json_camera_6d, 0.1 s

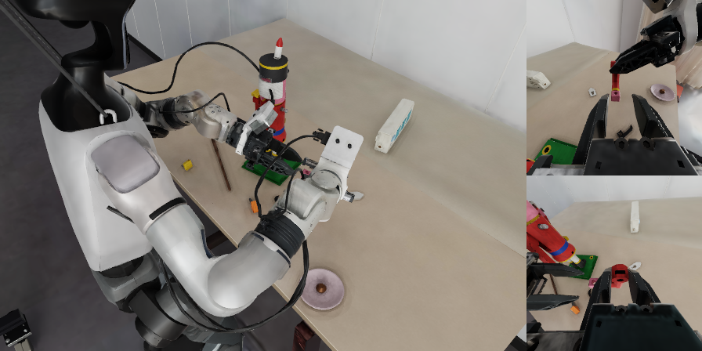R 128 -9 728, 27 -21 94, 90 40 -16, 22. L 58 -20 749, 88 47 -6, -38 63 -67, 33. Camera 624, 0 -73 -69
{"right": {"position": [0.128, -0.009, 0.728], "rotation": [0.344, -0.890, -0.298, 0.901, 0.403, -0.163], "gripper": 0.022}, "left": {"position": [0.058, -0.020, 0.749], "rotation": [0.277, -0.616, -0.738, -0.382, 0.634, -0.672], "gripper": 0.033}}

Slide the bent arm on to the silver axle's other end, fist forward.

{"right": {"position": [0.121, -0.021, 0.720], "rotation": [0.378, -0.875, -0.302, 0.892, 0.432, -0.132], "gripper": 0.009}, "left": {"position": [0.066, -0.023, 0.747], "rotation": [0.268, -0.620, -0.737, -0.382, 0.634, -0.672], "gripper": 0.034}}
